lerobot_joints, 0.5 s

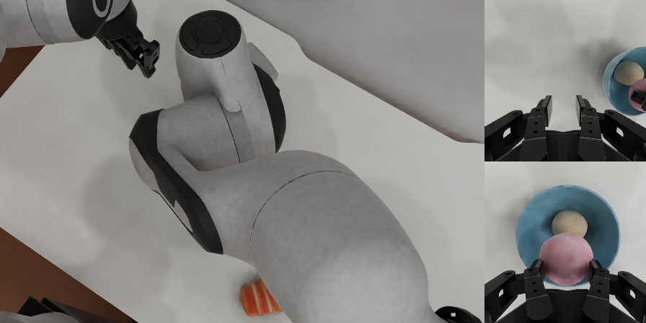R joints 30 27 17 -110 -11 137 29, 436 203 114, 1 1 -100, -34 -94 -2, 48. L joints 15 3 4 -137 -17 135 -13, 459 375 154, 0 -21 -98, 0 -98 21, 30. Camera 162 -17 1010, 27 17 -95, 54 -84 0
{"right_j1.pos": 30.4, "right_j2.pos": 27.3, "right_j3.pos": 16.7, "right_j4.pos": -110.4, "right_j5.pos": -11.4, "right_j6.pos": 137.1, "right_j7.pos": 28.6, "right_grip.pos": 56, "left_j1.pos": 14.6, "left_j2.pos": 2.8, "left_j3.pos": 4.4, "left_j4.pos": -137.4, "left_j5.pos": -16.7, "left_j6.pos": 134.8, "left_j7.pos": -13.3, "left_grip.pos": 35}

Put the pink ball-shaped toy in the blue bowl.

{"right_j1.pos": 30.6, "right_j2.pos": 27.0, "right_j3.pos": 17.0, "right_j4.pos": -109.6, "right_j5.pos": -11.1, "right_j6.pos": 134.9, "right_j7.pos": 28.7, "right_grip.pos": 9, "left_j1.pos": 14.6, "left_j2.pos": 2.8, "left_j3.pos": 4.4, "left_j4.pos": -137.4, "left_j5.pos": -16.7, "left_j6.pos": 134.8, "left_j7.pos": -13.3, "left_grip.pos": 36}
